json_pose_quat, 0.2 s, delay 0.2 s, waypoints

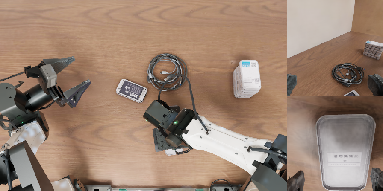R 169 -34 33, 3 4 -100, 13 -99 -4, 73. L 323 227 225, 57 -82 -1, -82 -57 2, 75. Camera 26 38 890, 33 2 -95, 0 -100 -2
{"right": {"position": [0.169, -0.034, 0.033], "rotation": [0.021, -0.997, -0.067, -0.015], "gripper": 0.073}, "left": {"position": [0.323, 0.227, 0.225], "rotation": [0.332, 0.632, -0.323, 0.621], "gripper": 0.075}}

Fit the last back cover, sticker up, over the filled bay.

{"right": {"position": [0.165, -0.040, 0.014], "rotation": [-0.007, -0.997, -0.075, 0.009], "gripper": 0.074}, "left": {"position": [0.324, 0.227, 0.225], "rotation": [0.333, 0.631, -0.324, 0.622], "gripper": 0.076}}
